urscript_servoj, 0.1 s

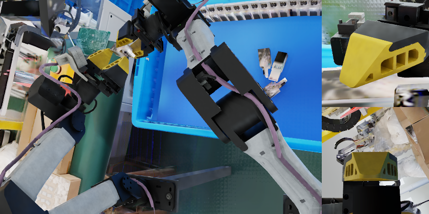R joints 36 147 107 27 -77 106, 369 239 303, -40 92 -5, -42 -23 -88, 23. L joints 27 78 28 20 57 1, 340 248 324, 80 -53 -27, -40 -82 41, 94. Camera 147 -192 882, 11 48 -87, 6 -88 -47
servoj([0.6314, 2.5647, 1.8588, 0.4767, -1.3415, 1.8440]) # right
rq_move(192) # right
servoj([0.4694, 1.3623, 0.4834, 0.3563, 0.9902, 0.0143]) # left
rq_move(2) # left

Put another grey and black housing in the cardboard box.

rq_move(228) # right
servoj([0.4329, 1.3941, 0.4850, 0.4534, 0.9336, -0.0327]) # left
rq_move(0) # left
